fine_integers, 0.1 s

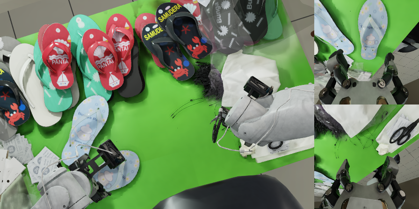R 265 -210 100, 6 -7 -100, -76 -65 0, 101. L 231 203 88, 9 -14 -99, -91 -40 -2, 106. Camera 217 28 1181, 15 -4 -99, -26 -96 0
26466,-21035,9984,28128,-13061,1231,10146,23079,20330,8792,25649,-16763,2281,10637

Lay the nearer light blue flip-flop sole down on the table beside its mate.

26474,-21040,9987,28132,-13064,1262,10234,21762,19545,5819,25330,-17165,1747,10590
